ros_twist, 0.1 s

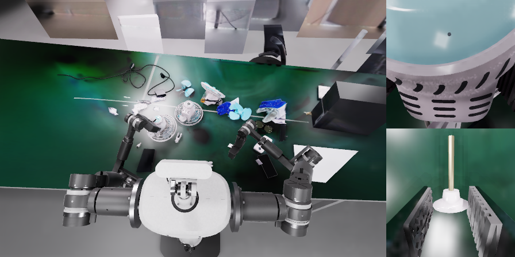R 429 -285 40, 1 0 -100, 81 -58 1, 28. L 571 252 138, 38 -31 -87, -64 -77 -1, 77. Camera -164 -32 1336, 52 2 -86, 4 -100 0

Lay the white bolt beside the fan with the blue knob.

right_twist: {linear: {x: -0.256, y: 0.104, z: -0.003}, angular: {x: 0.00, y: 0.00, z: 0.00}}
right_gripper: {position: 0.000}
left_twist: {linear: {x: 0.000, y: 0.000, z: 0.000}, angular: {x: 0.00, y: 0.00, z: 0.00}}
left_gripper: {position: 0.037}
